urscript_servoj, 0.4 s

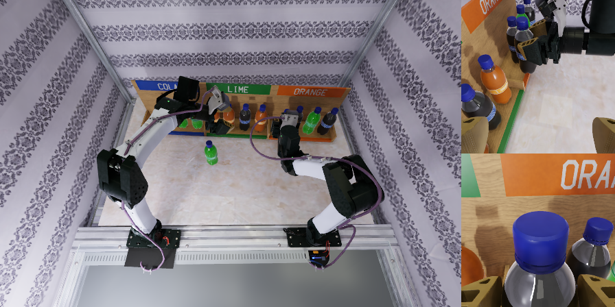R joints 21 95 39 45 30 4, 445 -223 163, 97 -15 -16, -15 -99 2, 54. L joints -20 103 94 -35 51 38, 379 9 261, 12 -89 -45, -99 -13 -1, 76. Camera -104 1 848, 49 1 -87, 0 -100 -1
servoj([0.3585, 1.6529, 0.6802, 0.7867, 0.5151, 0.0769]) # right
rq_move(111) # right
servoj([-0.3556, 1.7947, 1.6418, -0.6076, 0.8946, 0.6580]) # left
rq_move(53) # left

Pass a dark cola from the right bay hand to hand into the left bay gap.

servoj([0.4117, 1.4655, 0.5320, 0.8649, 0.2010, 0.0198]) # right
rq_move(220) # right
servoj([-0.3681, 1.8409, 1.6441, -0.5803, 0.9124, 0.6470]) # left
